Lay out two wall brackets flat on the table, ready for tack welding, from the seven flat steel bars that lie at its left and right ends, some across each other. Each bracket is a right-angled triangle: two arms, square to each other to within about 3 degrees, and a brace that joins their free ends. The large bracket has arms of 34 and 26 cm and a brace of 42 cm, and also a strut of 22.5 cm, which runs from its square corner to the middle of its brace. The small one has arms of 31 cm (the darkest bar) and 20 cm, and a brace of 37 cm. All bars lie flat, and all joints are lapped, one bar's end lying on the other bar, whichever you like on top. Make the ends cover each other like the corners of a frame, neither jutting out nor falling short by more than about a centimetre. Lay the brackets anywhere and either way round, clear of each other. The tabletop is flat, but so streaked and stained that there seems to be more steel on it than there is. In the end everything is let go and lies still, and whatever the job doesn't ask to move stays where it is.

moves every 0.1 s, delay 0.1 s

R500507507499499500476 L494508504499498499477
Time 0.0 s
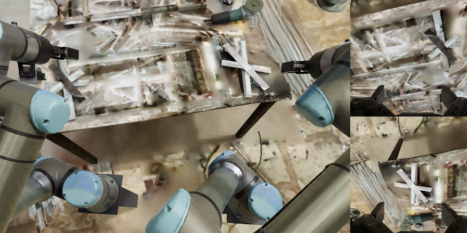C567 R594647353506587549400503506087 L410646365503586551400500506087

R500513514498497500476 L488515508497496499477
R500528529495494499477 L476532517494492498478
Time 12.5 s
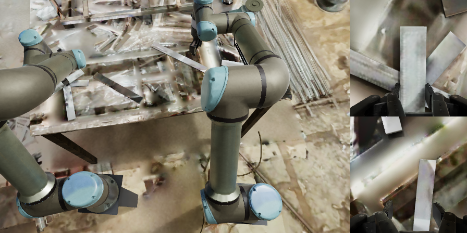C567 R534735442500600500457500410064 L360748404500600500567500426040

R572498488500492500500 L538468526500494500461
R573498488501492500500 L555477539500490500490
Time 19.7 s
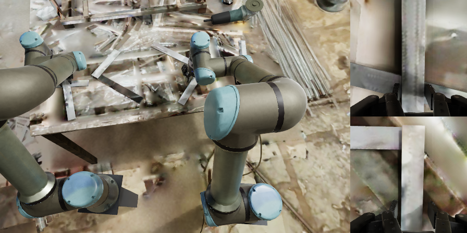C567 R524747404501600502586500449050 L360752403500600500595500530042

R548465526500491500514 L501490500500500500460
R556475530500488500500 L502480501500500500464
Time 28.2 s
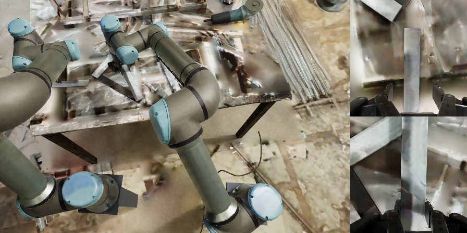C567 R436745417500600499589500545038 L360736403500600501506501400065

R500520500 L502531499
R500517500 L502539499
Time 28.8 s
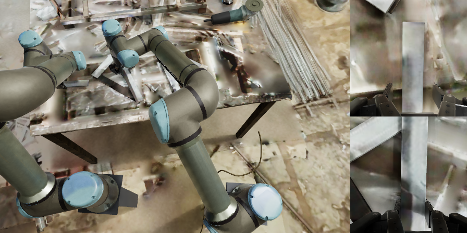C567 R436751417500600500589500545038 L361751403500600501506501400065

R500502499501500500515 L500507499
R500502500501500500514 L500504499
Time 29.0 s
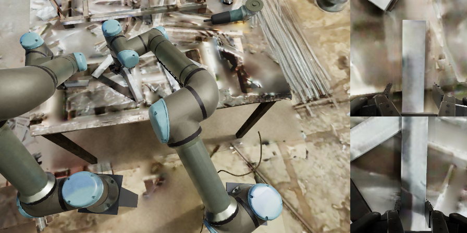C567 R436751417500600500589500545038 L361753403500600501506501400065

R500501499500500500514 L500502499500501500491
R500498500500500500511 L499501500500501500491
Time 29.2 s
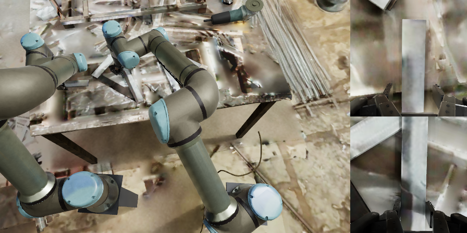C567 R436751417500600500589500545047 L361753403500600501506501400064

R501489499 L499501500500501500485
R502480500 L499501500499500500493
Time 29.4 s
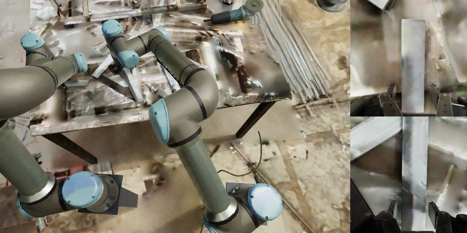C567 R436751417500600500589500545052 L361753403500600501505501400055

R510458499500500500512 L499501500499500500488
R517444499500500500512 L499501500500500500494
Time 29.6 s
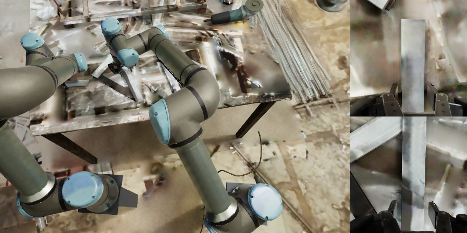C567 R437745417500600500589500545052 L361754403500600500505500400049

R535438497500500500511 L500500500500500500460
R545442495 L500500500500500500460
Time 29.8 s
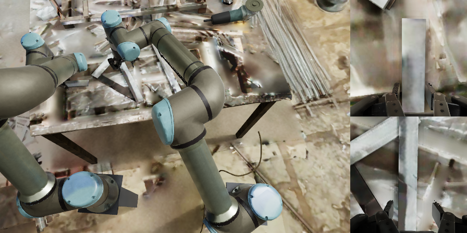C567 R441736417500600500589500545063 L360754403500600500505500400043

R559452493 L501489500500500500460
R564458493 L503479501500500500464
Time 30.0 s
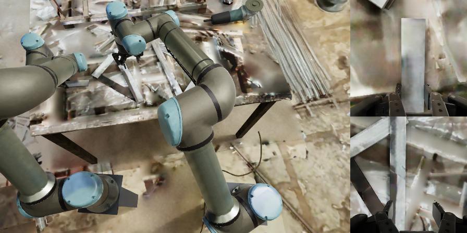C567 R449726415500600500589500545064 L360754403500600500505500400036

R571470492 L522466505500500500464
R573474493 L541461509500500500464
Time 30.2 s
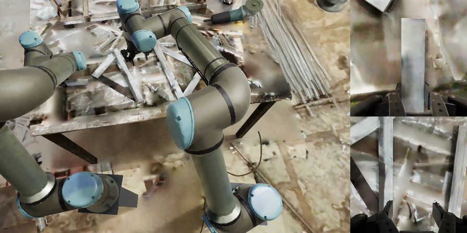C567 R465717413500600500589500545064 L362748403500600500505500400036

R575485492 L562468512
R576490492 L570479512
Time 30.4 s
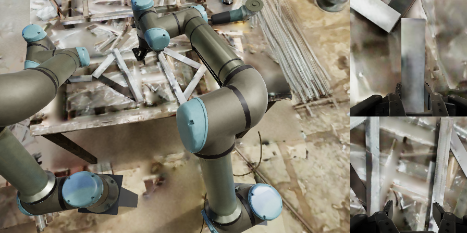C567 R478714411500600500589500545064 L372741405500600500505500400036

R576497492 L576492513501499500490
R577498492 L576496513
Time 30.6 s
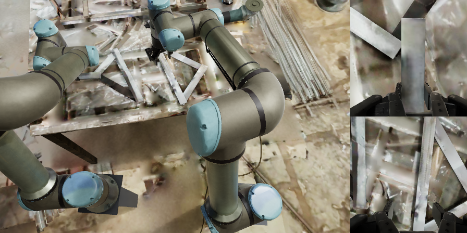C567 R492713409500600500589500545064 L386739407500600500506500400036

R577500492 L577499513
R577500492 L577499513
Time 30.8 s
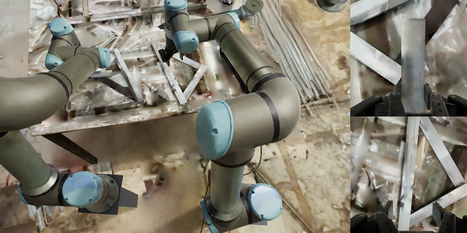C567 R503713408500600500589500545064 L397739408500600501506501400036

R576500492 L577499513
R577500492 L576499514500499500490
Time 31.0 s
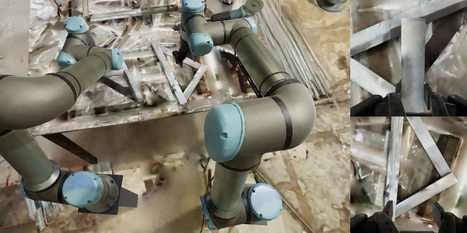C567 R520713406500600500589500545064 L414739411500600501506501400036

R577500492 L577500514
R577500492 L577500514
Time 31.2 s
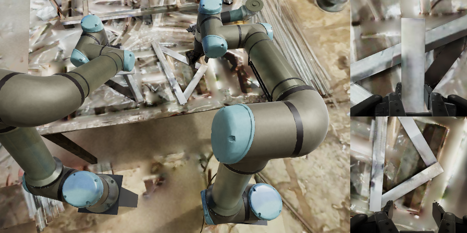C567 R534713404500600500589500545064 L428739413500600501507501400036

R577500491 L577500513
R577500491 L577500513
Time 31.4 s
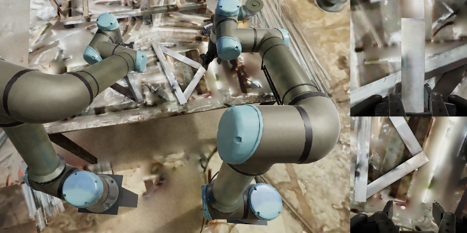C567 R545713402500600500589500545064 L439739414500600501507501400036

R577500491 L577500513500499500490
R577500492 L577500513
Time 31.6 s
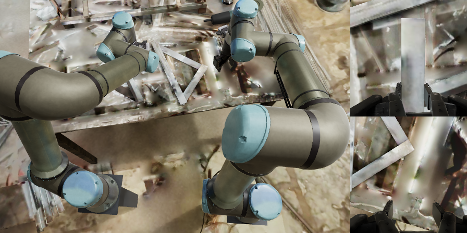C567 R562713400500600500589500545064 L457739417500600501508501400036

R574500492 L577500513
R570500492 L577500513
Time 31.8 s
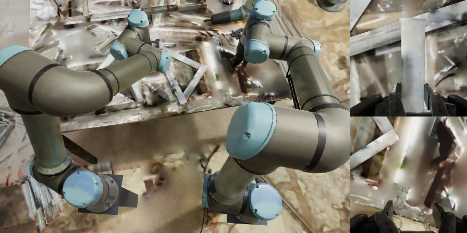C567 R576713398500600500589500545064 L471739419500600501508501400036

R554500494 L577500513
R540500495 L577500513500499500490
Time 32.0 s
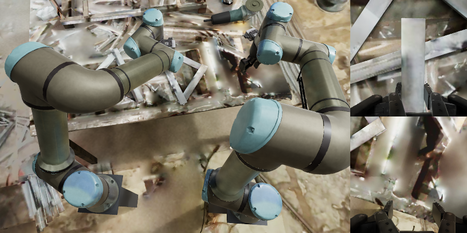C567 R588712396500600500589500545064 L485739421500600501508501400036

R519500498 L573504512
R508500499 L570508512
